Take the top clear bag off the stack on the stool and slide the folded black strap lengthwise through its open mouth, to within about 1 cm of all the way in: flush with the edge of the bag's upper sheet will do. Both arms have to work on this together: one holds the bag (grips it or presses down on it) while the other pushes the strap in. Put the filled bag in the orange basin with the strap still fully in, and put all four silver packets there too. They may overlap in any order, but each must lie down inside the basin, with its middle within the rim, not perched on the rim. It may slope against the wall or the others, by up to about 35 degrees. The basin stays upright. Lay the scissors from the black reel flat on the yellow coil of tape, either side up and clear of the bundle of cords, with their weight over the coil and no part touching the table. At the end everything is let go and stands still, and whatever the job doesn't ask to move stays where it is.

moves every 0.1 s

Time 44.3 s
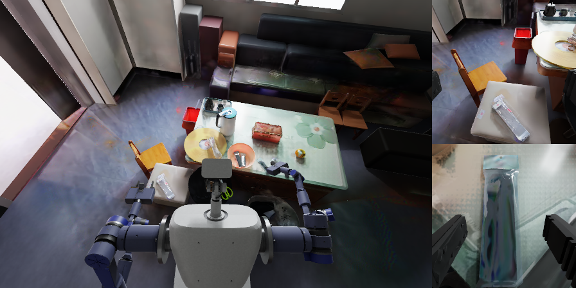C556 R626865438467574558587500549052e649785312 L400798373500538593600504499082e401782218

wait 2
R498504499
R496508499
R496507499
R496507499
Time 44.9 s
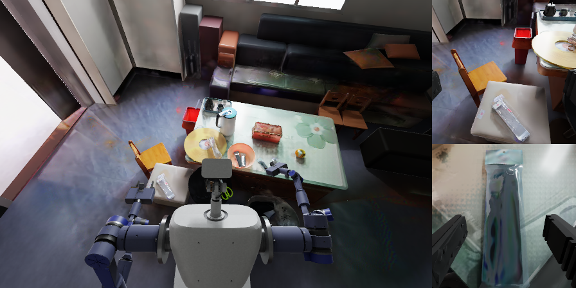C556 R625868437467574558587500549052e647785312 L400798373500538593600504499082e401782218

R496507500
R496506500
R497505500
R498505500
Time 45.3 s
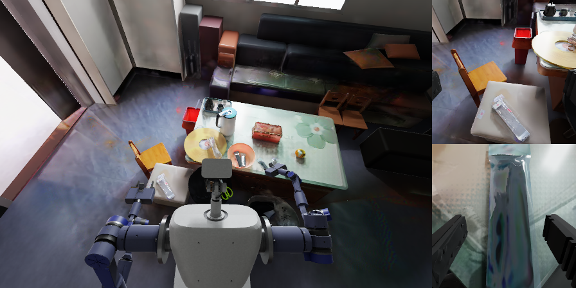C556 R623871437467574558587501549052e645786313 L400798373500538593600504499082e401782218

R499505500
R499505501
R499504501
R500504501
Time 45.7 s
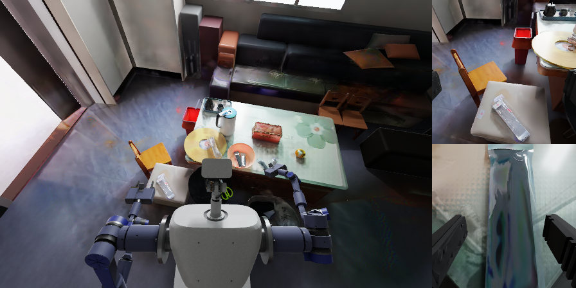C556 R623873437467574558587501549052e644786314 L400798373500538593600504499082e401782218

R500504501
R499503501
R499503500
R500503500
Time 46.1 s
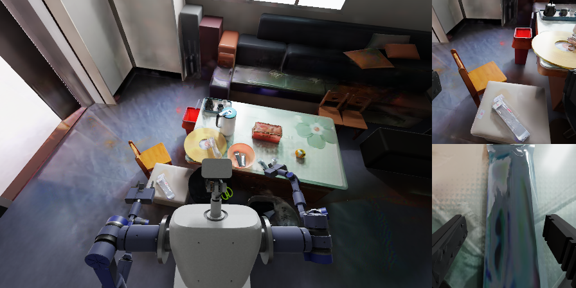C556 R623874437467574558587501549052e643786314 L400798373500538593600504499082e401782218

R500502500
R499502501
R499503501
R499504501
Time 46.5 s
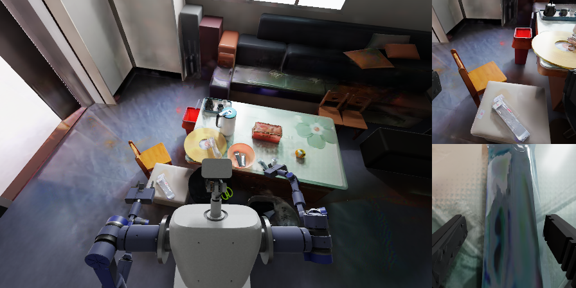C556 R623876437467574558587501549052e642787315 L400798373500538593600504499082e401782218

R500504501
R499503501
R499502500
hold
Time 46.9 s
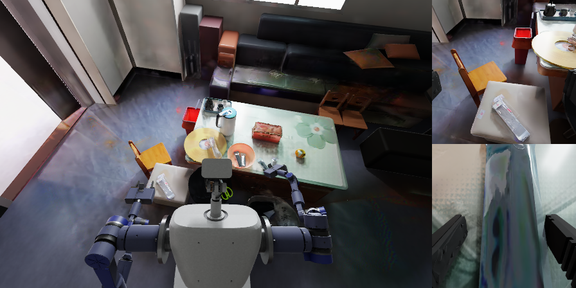C556 R623877438467574558587500549052e641787316 L400798373500538593600504499082e401782218

hold
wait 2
R500500500500500500494
R500500500500500500494
R500500500500500500489
